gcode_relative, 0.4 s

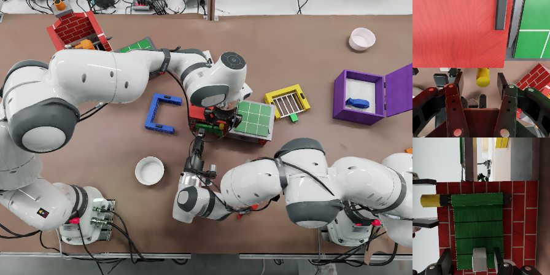R 282 50 101, 98 -21 -1, -1 -3 -100, 59. L 283 -24 164, -17 4 -99, -20 -98 -1, 52. Camera -68 31 1063, 32 0 -95, 1 -100 0

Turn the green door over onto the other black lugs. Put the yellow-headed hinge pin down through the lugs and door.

T1 G91 G1 X0.4 Y-0.6 Z-0.5 A-0.1 B-0.1 C0.1 S58.4
T2 G91 G1 X-0.4 Y-0.5 Z0.0 A0.0 B0.0 C0.0 S51.8
